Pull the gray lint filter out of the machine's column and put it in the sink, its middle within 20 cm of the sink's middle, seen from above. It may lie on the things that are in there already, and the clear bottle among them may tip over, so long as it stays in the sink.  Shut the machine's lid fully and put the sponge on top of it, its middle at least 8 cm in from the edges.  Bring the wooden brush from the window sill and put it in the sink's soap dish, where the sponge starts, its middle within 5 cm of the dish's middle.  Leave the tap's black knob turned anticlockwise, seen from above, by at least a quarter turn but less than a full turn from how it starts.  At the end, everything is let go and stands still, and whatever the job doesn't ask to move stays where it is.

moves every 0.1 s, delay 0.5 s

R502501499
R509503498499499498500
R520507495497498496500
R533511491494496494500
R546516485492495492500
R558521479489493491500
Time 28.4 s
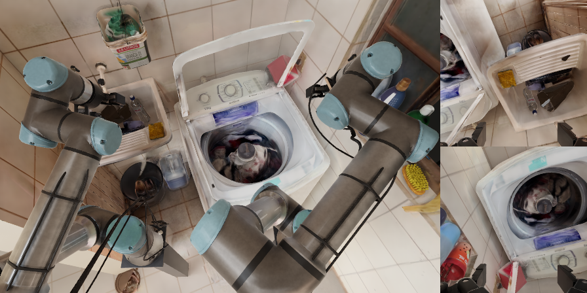C559 R579663391501588547400501500088 L399665390499588548400499500087

R568524472487491490500
R576527464485490490500
R580529456483488491500
R582531448482486492500
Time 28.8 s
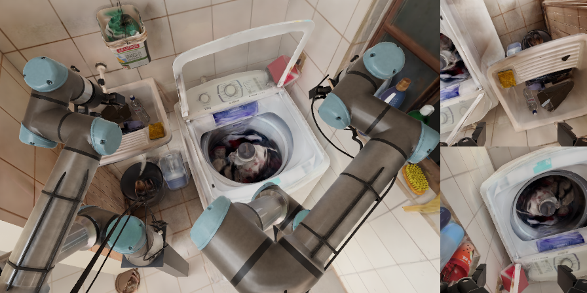C559 R583664390502589546400504498088 L399665390499588548400499500087

R581532440481485494500
R578531433481484496500
R574531428481483498500
R567529424482483500500
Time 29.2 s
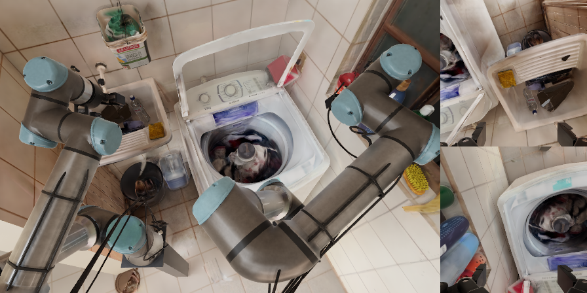C559 R598670385507593537401511491088 L399665390499588548400499500087

R560528423483483502500
R552526424484483504500
R543523427486484505500
R535520433488486506500
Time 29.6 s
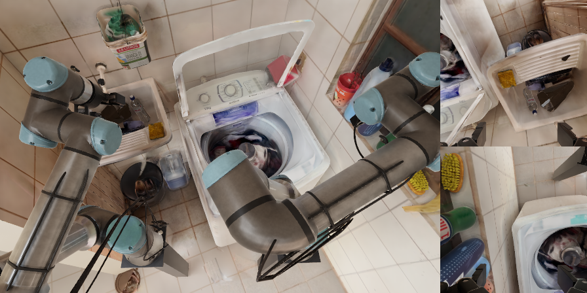C559 R620678370510597522404515475088 L399665390499588548400499500087

R528517442491488506500
R521513452493490505500
R514509465495493504500
R509506477497495502500
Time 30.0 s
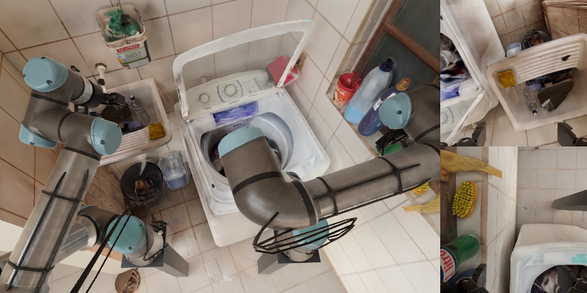C559 R634684354507599510408510462088 L399665390499588548400499500087

R505503487498497501500
R503502493
R501501496
R501501498
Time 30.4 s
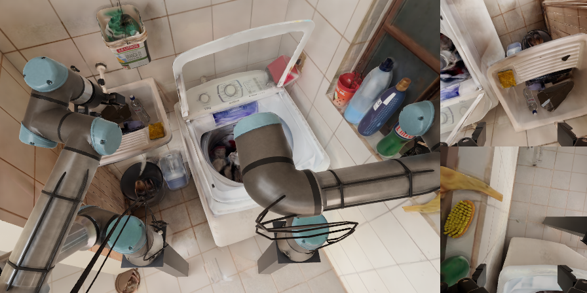C559 R641689340502600502413502451088 L399665390499588548400499500087

hold
hold
hold
L504502504
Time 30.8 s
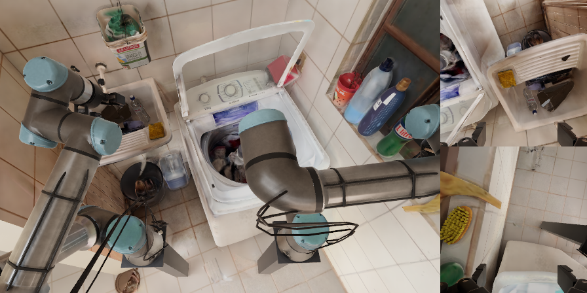C559 R643690336500600500414500449088 L399665390499588548400499500087

L514506515499500499500
L531514532498500498500
L553526550496500497500
L578538567494499496500
L603554579493499495500
L587546563494499496500
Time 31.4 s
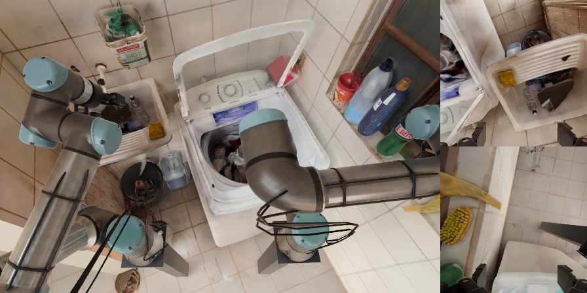C559 R643690335500600500414500448088 L399665390499588548400499500087

L606560564493499496500
L580546545495499497500
L603563547494499497500
L626583545493499497500
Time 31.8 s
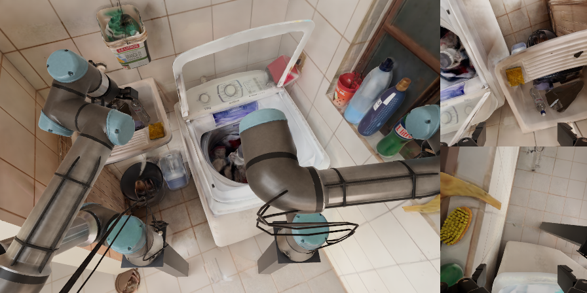C559 R643690335500600500414500448088 L410671401501589546400501500087

L606571535494499498500
L626590529493499498500
L594569518495499499500
L613588510494499499500
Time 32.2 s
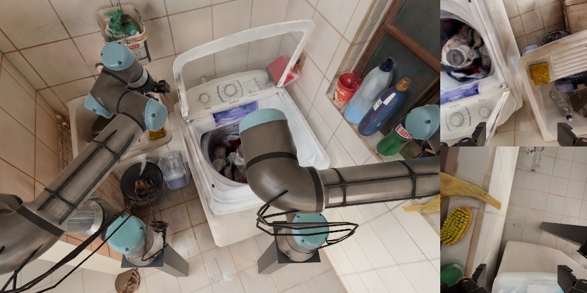C559 R643690335500600500414500448088 L432683417504591541400505499087

L585568505496499499500
L604588497495499500500
L578568495497499500500
L593587486496498500500
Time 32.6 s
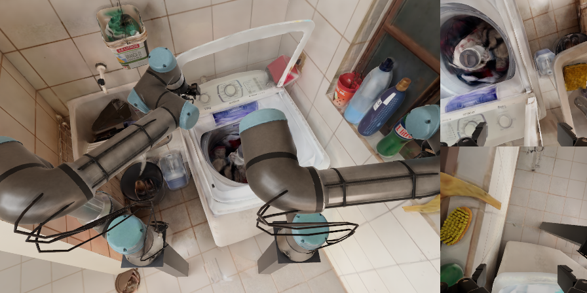C559 R643690335500600500414500448088 L459701427505593536400507498087

L600600476496498500500
L581582478496498500500
L582589471496499501500
L574586467496499501500
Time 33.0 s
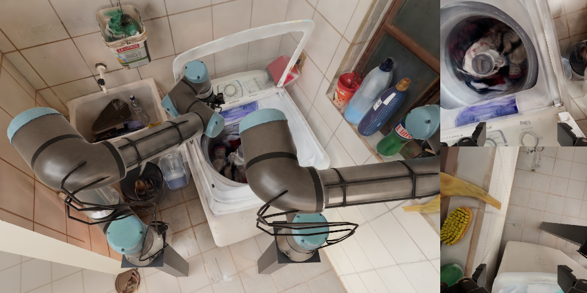C559 R643690335500600500414500448088 L482720429506595532400507497087

L566581467497499501500
L552566471
L535545479
L520527487
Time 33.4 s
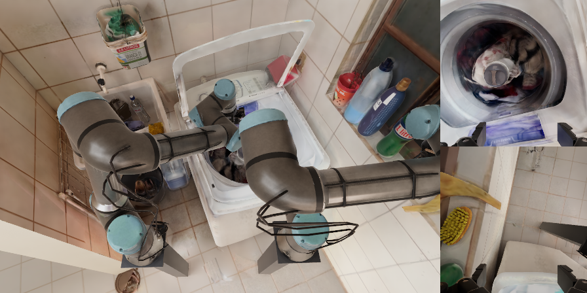C559 R643690335500600500414500448088 L504741426505596529400507495087

L511514493
L505507497
L503504499
L502502500
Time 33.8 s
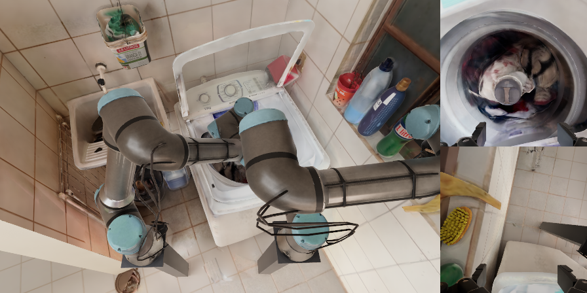C559 R643690335500600500414500448088 L520760419504596526400506494087

hold
hold
hold
hold
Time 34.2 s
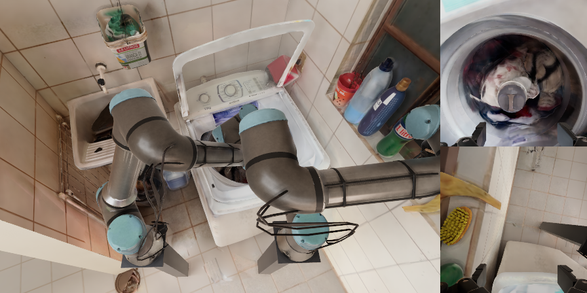C559 R643690335500600500414500448088 L524764416504597526400506493087

hold
L501501501499500501500
L506507506498500503500
L514516513497499506500
L522528521495499509500
L529540529494498512500
L533552535492498515500
L534563539491498517500
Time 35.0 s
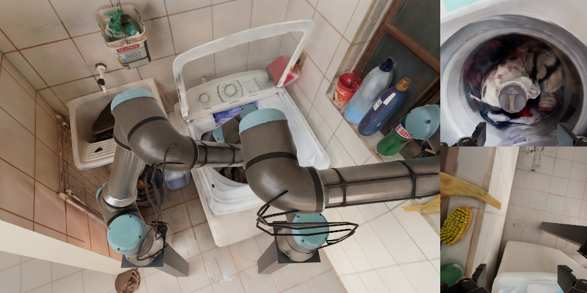C559 R643690335500600500414500448088 L524765416504597526400506493087

L533573541489498519500
L528580540489498520500
L522585537488498521500
L515586532488498521500
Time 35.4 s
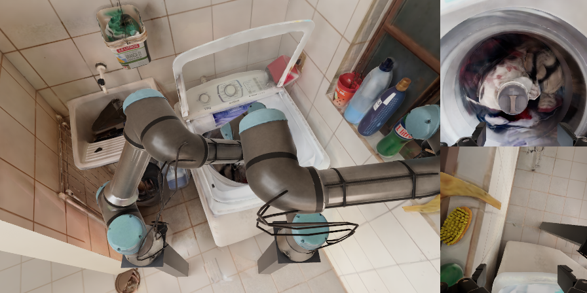C559 R643690335500600500414500448088 L529771421498597522400499493087

L507584527488498520500
L500579521489498518500
L495570516490498516500
L493558511492499513500
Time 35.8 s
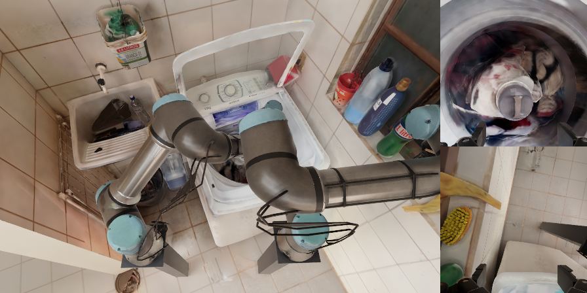C559 R643690335500600500414500448088 L538787431483598514402484492087

L492543507494499510500
L494528504496500506500
L495516503498500504500
L497508502
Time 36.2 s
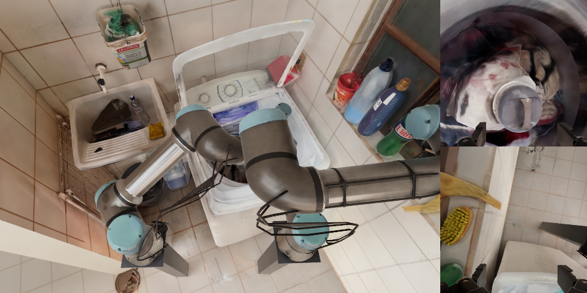C559 R643690335500600500414500448088 L541807438467594504406467493087

L498504501
L498502501
L498501500
hold
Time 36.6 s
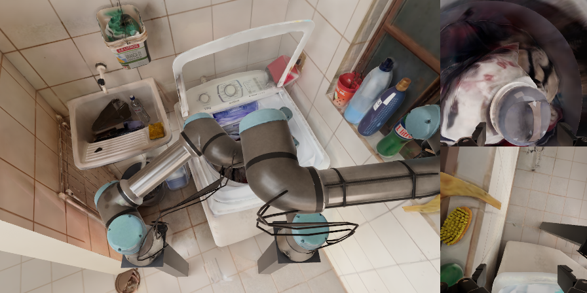C559 R643690335500600500414500448088 L539818440459591498409459494087

hold
hold
L495510501
L486528503
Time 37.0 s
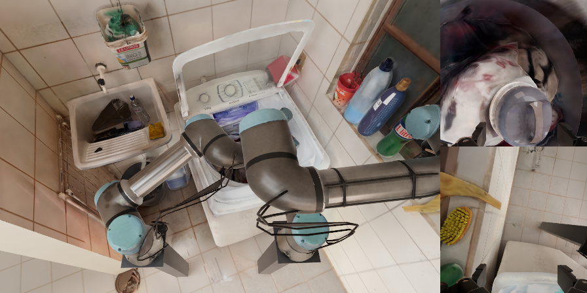C559 R643690335500600500414500448088 L539820440458591498410458494087

L482537504
L484533504
L489524503
L494514501
L497507501
L499503500
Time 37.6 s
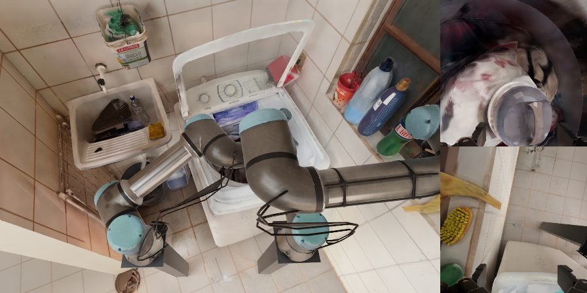C559 R643690335500600500414500448088 L537823440457590498410457494087

hold
hold
hold
L501500500500499500460
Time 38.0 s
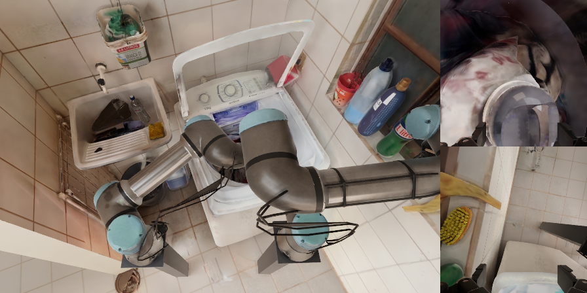C559 R643690335500600500414500448088 L534829441457590497410457494087

L501499500500499500460
L501499500500499500460
hold
L500499500500500500460
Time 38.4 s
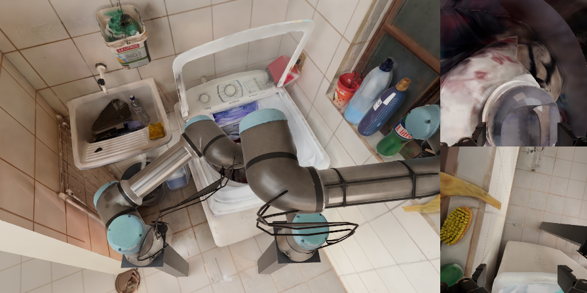C559 R643690335500600500414500448088 L534829441457590498410457494087

L500499500500500500460
L500498500500500500460
L500497500500500500460
L500496500
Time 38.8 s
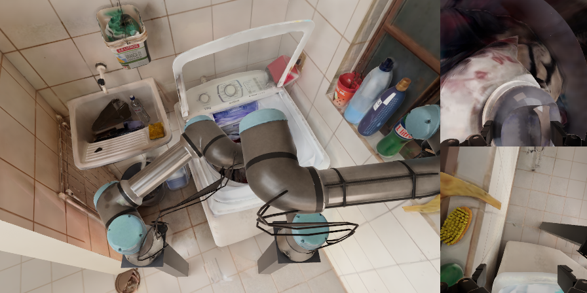C559 R643690335500600500414500448088 L534829441457590497410457494072

L500495500
L500494500
L500493500
L500493500
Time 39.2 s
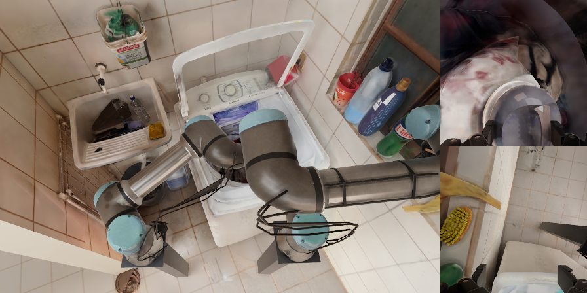C559 R643690335500600500414500448088 L534829441457590497410457494071

L500493500
L500488501
L500483501
L500479501
L500480500
L500479500
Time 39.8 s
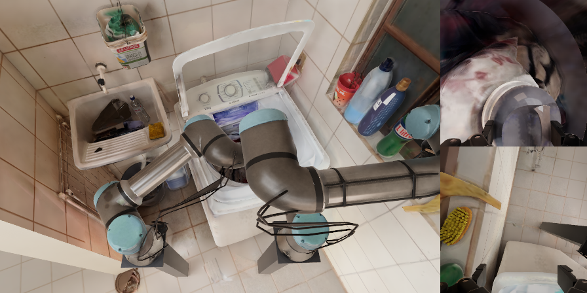C559 R643690335500600500414500448088 L534828441457590497410457494071

L500478500
L500476500
L500475500
L500474500
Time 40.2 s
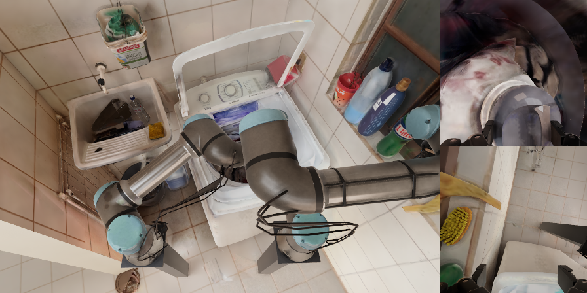C559 R643690335500600500414500448088 L534825441457590497410457494071

L500474500
L500475500
L500475500
L500475500
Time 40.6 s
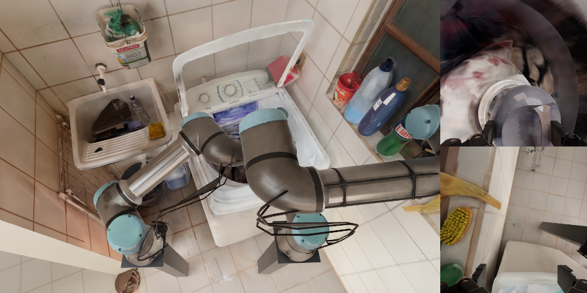C559 R643690335500600500414500448088 L534820441457590497410457494071

L500474500
L500474501
L500474501
L500474501
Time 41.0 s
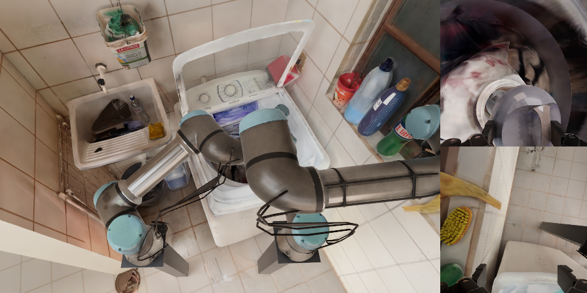C559 R643690335500600500414500448088 L534814441457590497410457494071

L500475500
L500475500
L500475500
L500474500
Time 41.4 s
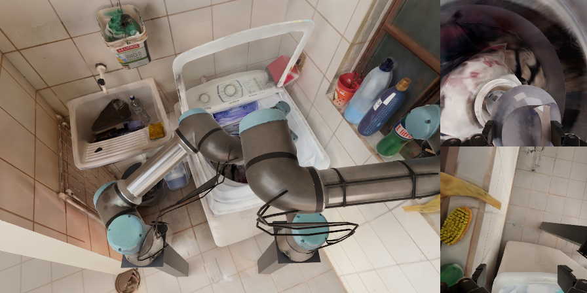C559 R643690335500600500414500448088 L534808441457590497410457494071

L500474500
L500474500
L500474500
L500475500
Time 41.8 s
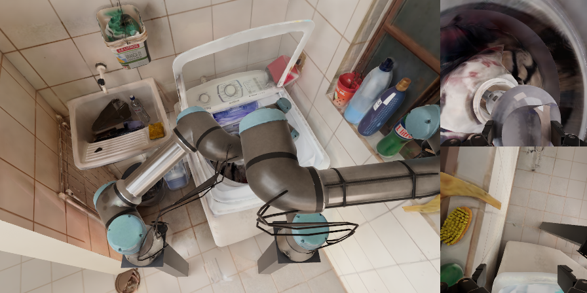C559 R643690335500600500414500448088 L534802441457590497410457494071

L500475500
L501474500
L501474500
L501473501
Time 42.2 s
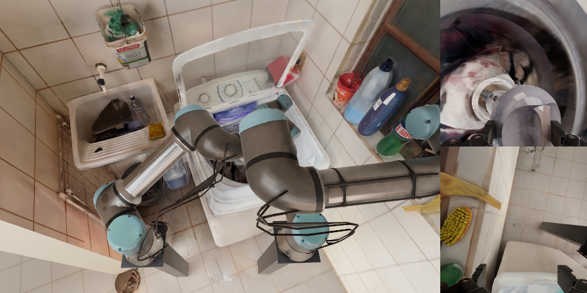C559 R643690335500600500414500448088 L534797441457590497410457494071

L501473501
L501473501
L501474501
L501474500
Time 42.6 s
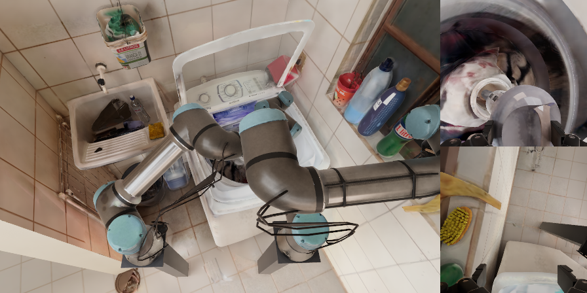C559 R643690335500600500414500448088 L534791441457590497410457494071

L501474500
L501474500
L501473500
L501473501
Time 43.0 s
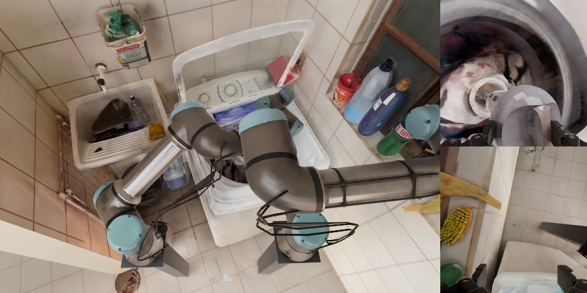C559 R643690335500600500414500448088 L534785441457590497410457494071

L501473501
L501474501
L501474500
L501474500
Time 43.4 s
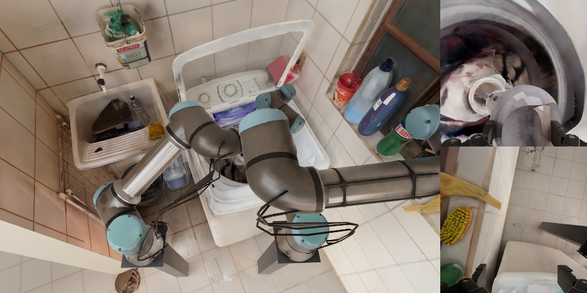C559 R643690335500600500414500448088 L534779441457590497410457494071

L501474500
L501473500
L501473500
L501473500
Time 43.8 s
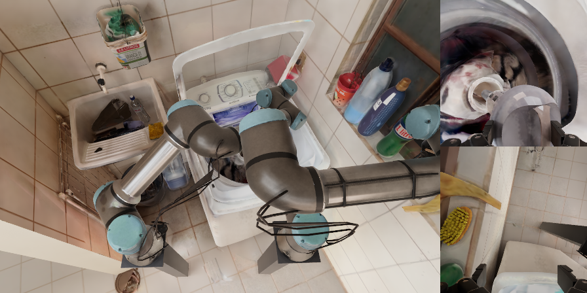C559 R643690335500600500414500448088 L534773441457590497410457494071

L501474500
L501480500
L501486501
L501492501
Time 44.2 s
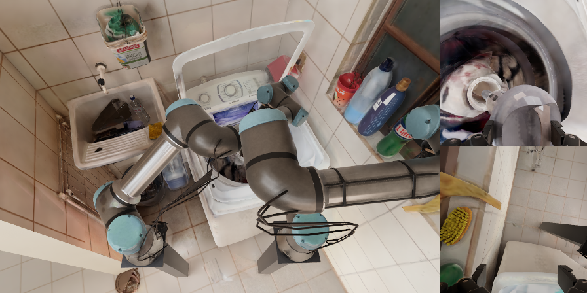C559 R643690335500600500414500448088 L534768441457590497410457494071

L501495501
L501497500
L501497500
L500498500
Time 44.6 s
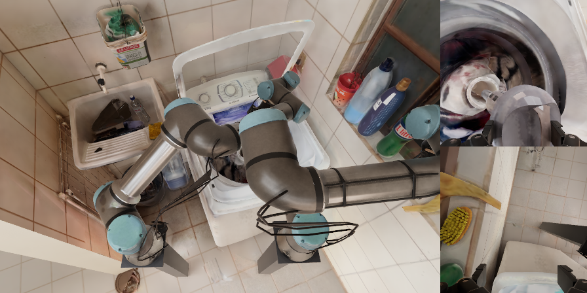C559 R643690335500600500414500448088 L534762441457590497410457494071

hold
hold
hold
hold
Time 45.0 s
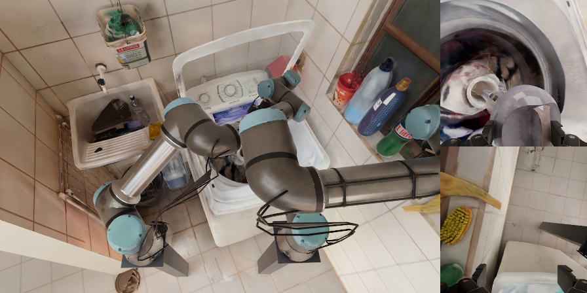C559 R643690335500600500414500448088 L534761441457590497410457494071

hold
L499497500500499499490
L494488501501497498490
L487474502503493497490
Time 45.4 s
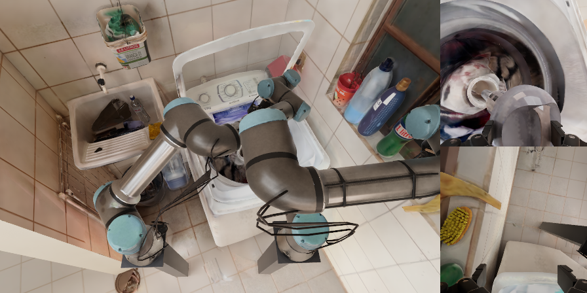C559 R643690335500600500414500448088 L534760441458590497410457494071

L476457504505489495490
L464440504508484493490
L451424502510479491490
L438411499512474489490
L425401493513470487490
L439422493510476489490
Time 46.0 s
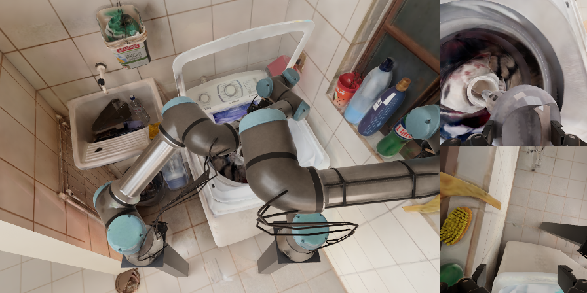C559 R643690335500600500414500448088 L533758441459591497409459491071

L429419487511474488490
L419418479511471487490
L404412470513467485490
L421430473510473487490
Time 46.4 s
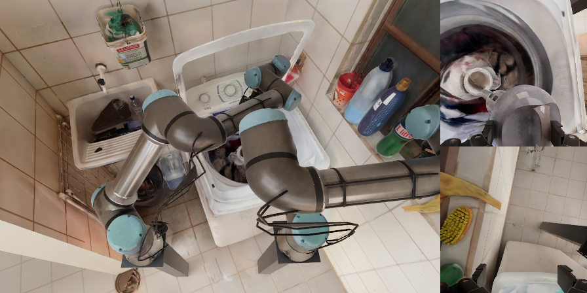C559 R643690335500600500414500448088 L522741441465594499410466474071

L413432465511470486490
L406436457511468485490
L395438446512464483490
L415453454510471486490
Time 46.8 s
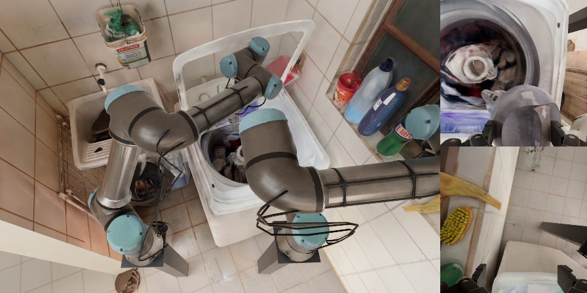C559 R643690335500600500414500448088 L505720438475597501415479452071

L411459447510469485490
L410468441510468484490
L405474433511466483490
L404482427511464482490
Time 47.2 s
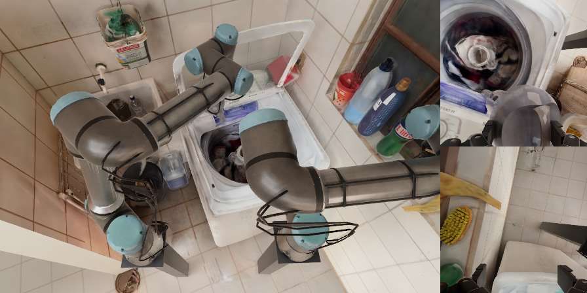C559 R643690335500600500414500448088 L484702430485599506429494430071

L409492426510465481490
L417501428509467482490
L428508434508470483490
L439513441507473485490
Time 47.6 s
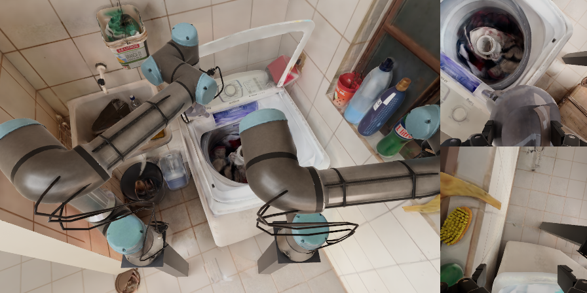C559 R643690335500600500414500448088 L462691417495599513450509414071

L450515450506477487490
L462514461505482489490
L473512472504487492490
L484508482502492495490
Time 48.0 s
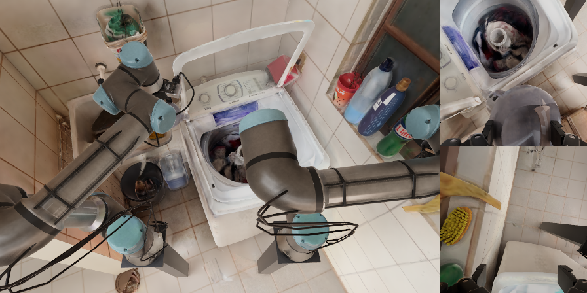C559 R643690335500600500414500448088 L437688397506597523482524405071

L491505490501495497490
L496502495500498498490
L498501498
hold
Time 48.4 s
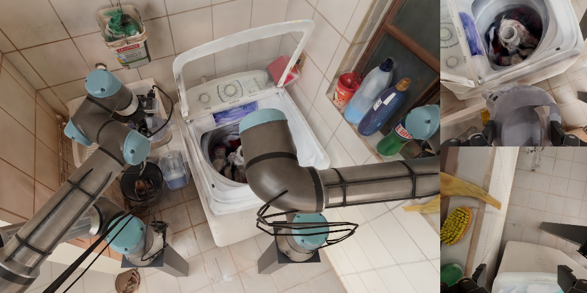C559 R643690335500600500414500448088 L427691386511595529500529404071

hold
hold
hold
hold
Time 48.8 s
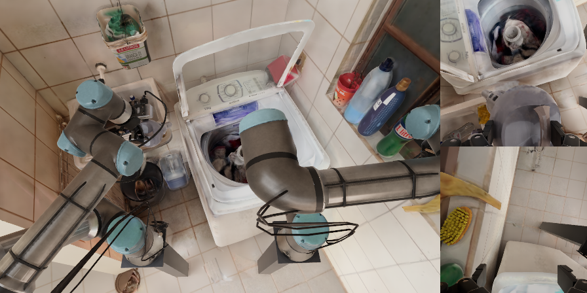C559 R643690335500600500414500448088 L424692383512594531506531405071

L500501503500498501490
L498502510499494502490
L495505521499488503490
L492509536498481504490
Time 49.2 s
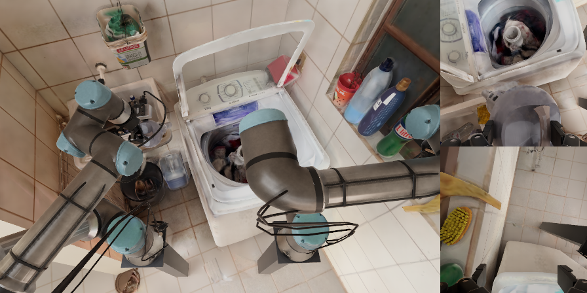C559 R643690335500600500414500448088 L424692382513594531507530405071

L487515551497474506490
L481522565497467508490
L476531577497461510490
L470540586498455512490
L463550593499451514490
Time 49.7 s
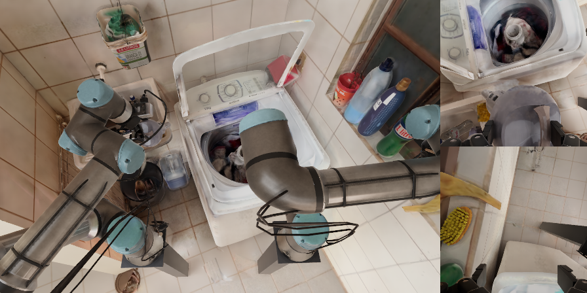C559 R643690335500600500414500448088 L423693384510595531510530405071

L457561597501448515490
L451571598503447516490
L460558575503460513490
L456565572505460514490
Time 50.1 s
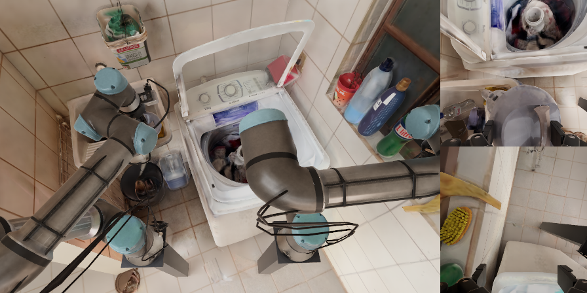C559 R643690335500600500414500448088 L419698399497596529532528410071

L452573569506461515490
L445584570508459517490
L440593567510458518490
L452574550508468515490
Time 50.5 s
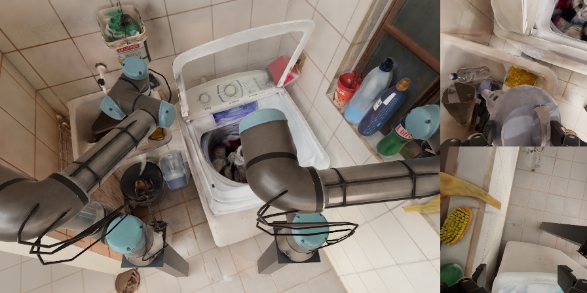C559 R643690335500600500414500448088 L409712421475594522563533430071

L451575543509470515490
L452575536509473514490
L452576532509474514490
L454573527509476514490
